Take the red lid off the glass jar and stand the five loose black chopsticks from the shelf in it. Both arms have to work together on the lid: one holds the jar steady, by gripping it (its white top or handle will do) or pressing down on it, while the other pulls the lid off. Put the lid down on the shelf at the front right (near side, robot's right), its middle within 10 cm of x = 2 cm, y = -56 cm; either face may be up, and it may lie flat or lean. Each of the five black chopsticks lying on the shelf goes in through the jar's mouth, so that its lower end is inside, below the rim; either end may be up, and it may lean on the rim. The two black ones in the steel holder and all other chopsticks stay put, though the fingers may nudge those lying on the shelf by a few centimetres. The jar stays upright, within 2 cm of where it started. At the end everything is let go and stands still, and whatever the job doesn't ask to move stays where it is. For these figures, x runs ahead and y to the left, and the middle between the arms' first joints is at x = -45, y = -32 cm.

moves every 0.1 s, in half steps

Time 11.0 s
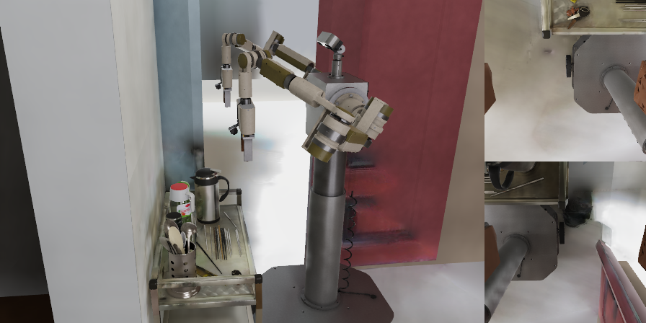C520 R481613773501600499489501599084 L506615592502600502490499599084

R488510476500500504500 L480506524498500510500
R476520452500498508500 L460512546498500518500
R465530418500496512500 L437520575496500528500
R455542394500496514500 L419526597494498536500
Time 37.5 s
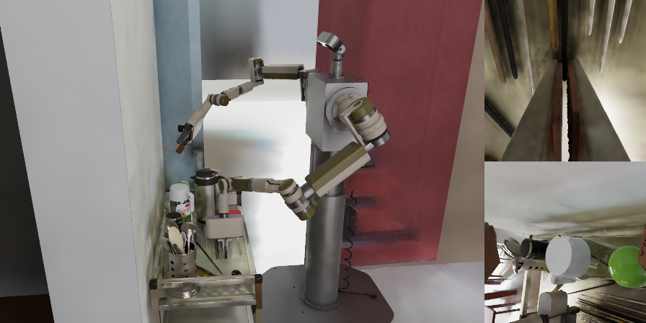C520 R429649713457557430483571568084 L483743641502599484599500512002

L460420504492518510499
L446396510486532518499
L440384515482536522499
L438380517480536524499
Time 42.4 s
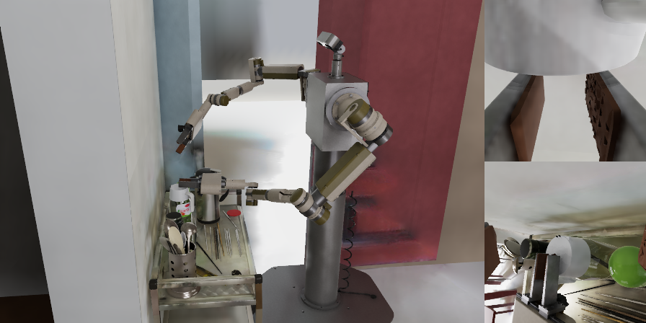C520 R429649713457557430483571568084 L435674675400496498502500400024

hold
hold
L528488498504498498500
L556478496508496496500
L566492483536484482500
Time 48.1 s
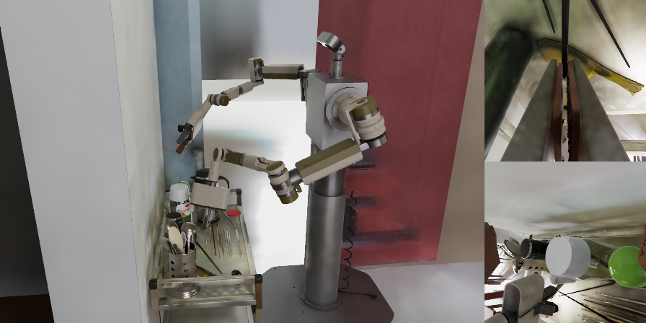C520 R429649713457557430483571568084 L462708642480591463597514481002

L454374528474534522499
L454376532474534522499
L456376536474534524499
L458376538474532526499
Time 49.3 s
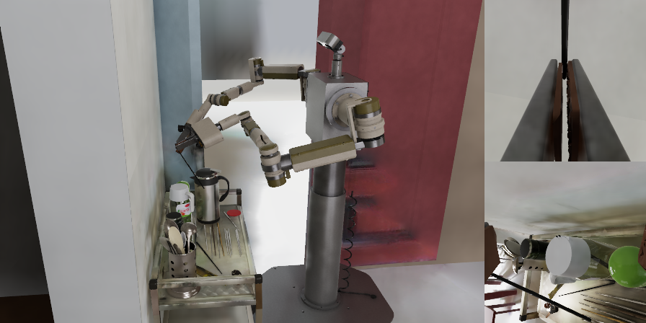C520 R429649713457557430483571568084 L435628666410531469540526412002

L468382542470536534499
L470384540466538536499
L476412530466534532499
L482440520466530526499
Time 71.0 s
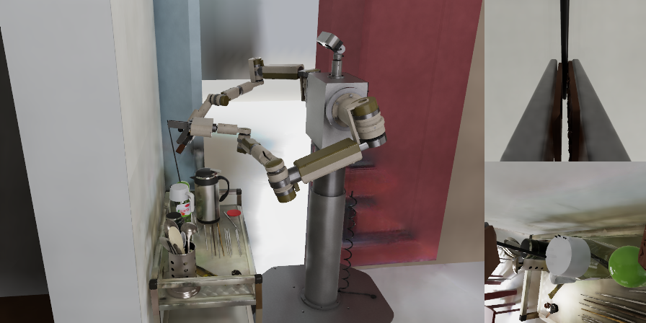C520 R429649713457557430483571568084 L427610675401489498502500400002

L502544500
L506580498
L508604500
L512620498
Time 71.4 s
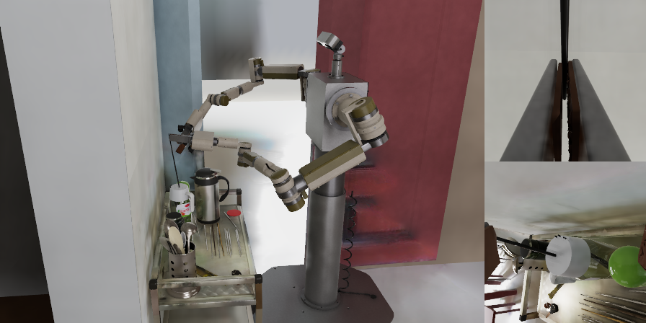C520 R429649713457557430483571568084 L428627675401489498502499400002

L516624500
L516626500
L518626500
L518616502
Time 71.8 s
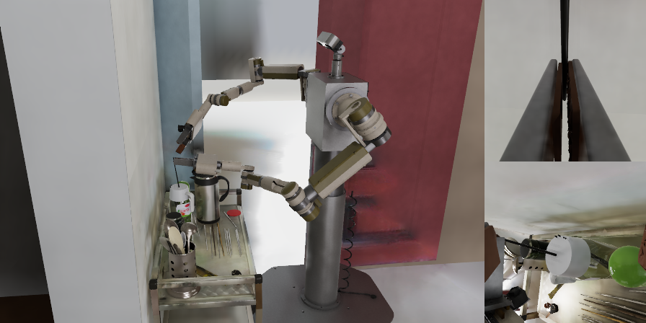C520 R429649713457557430483571568084 L431650675401489498502500400002

L516608500
L514586502
L510570500
L508548502
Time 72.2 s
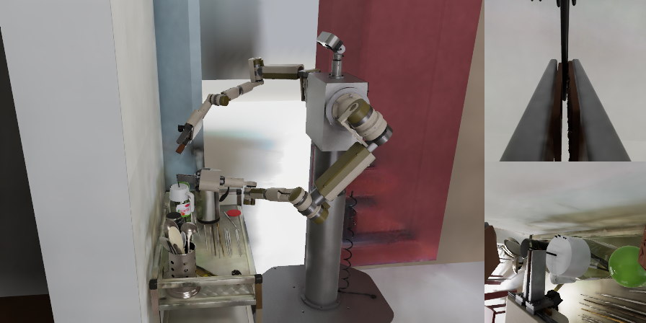C520 R429649713457557430483571568084 L434670675401490497503499400002

L506532500
L504520502500500500522
L500512500500500500522
L500506500502500500510
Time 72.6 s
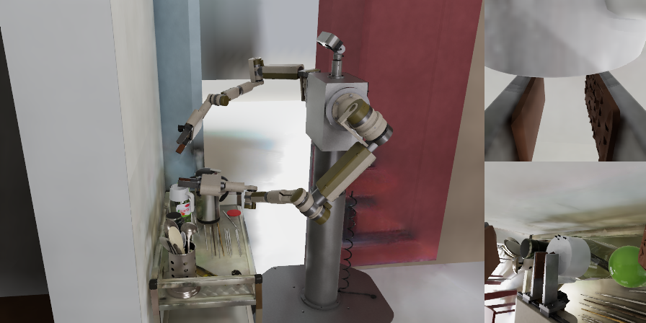C520 R429649713457557430483571568084 L434674675401490498503500400024

hold
hold
hold
hold
L522490500500500500540
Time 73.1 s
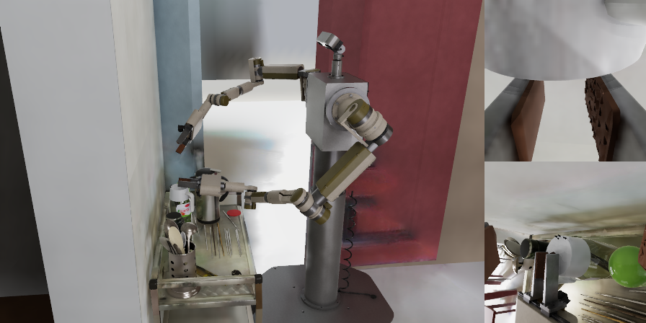C520 R429649713457557430483571568084 L434674675401490498502500400024

L544480500500500500540
L564464491500500500539
L576450481500500500520
L570452479500500500506
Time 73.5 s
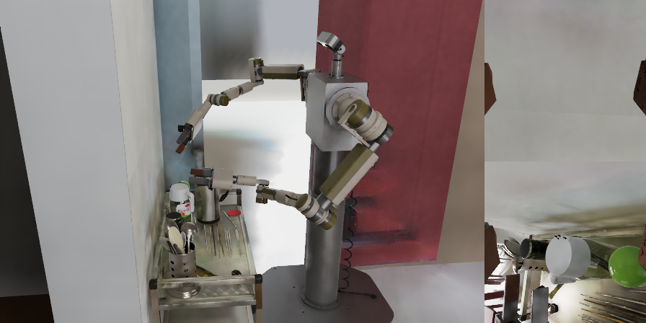C520 R429649713457557430483571568084 L449664673401489498502500400084

L560460481
L546472484
L534480488
L516490494
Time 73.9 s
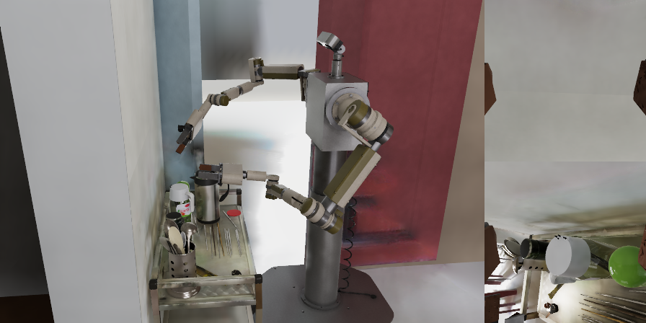C520 R429649713457557430483571568084 L457659670401489498503500400084

L504498498
hold
hold
hold
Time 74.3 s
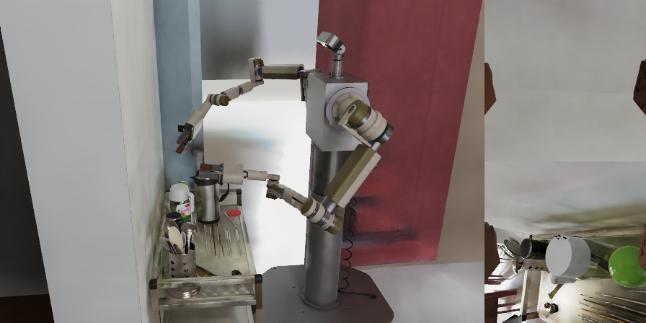C520 R429649713457557430483571568084 L458659670401489498502500400084

hold
hold
hold
hold
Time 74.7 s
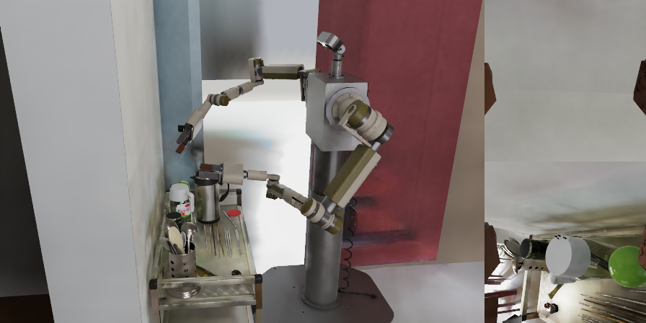C520 R429649713457557430483571568084 L458659670401489498502500400084

hold
hold
hold
hold
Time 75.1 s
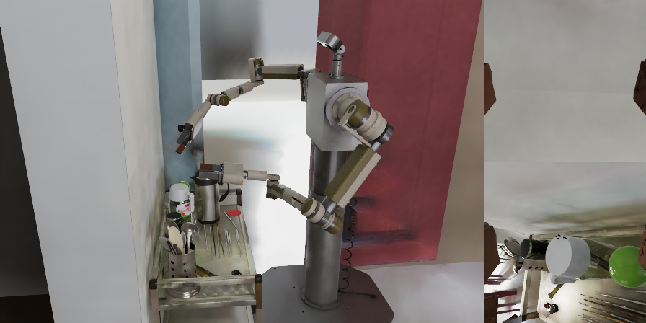C520 R429649713457557430483571568084 L458659670401489498502500400084

done
